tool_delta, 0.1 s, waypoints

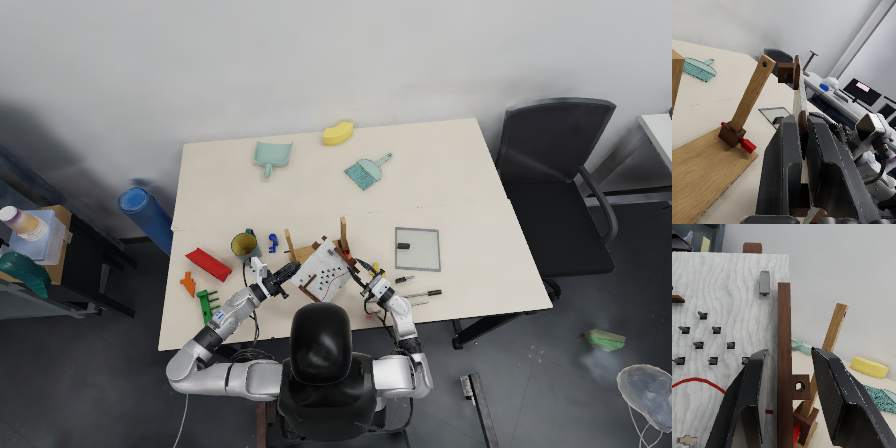R 31 947 387, -73 -26 63, 68 -24 69, 28. L -124 885 366, 79 -2 62, 54 -47 -70, 5. Camera 1110, -2 88 48, 100 2 0

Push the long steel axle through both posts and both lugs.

R499500489500501500501 L500500500501500501495
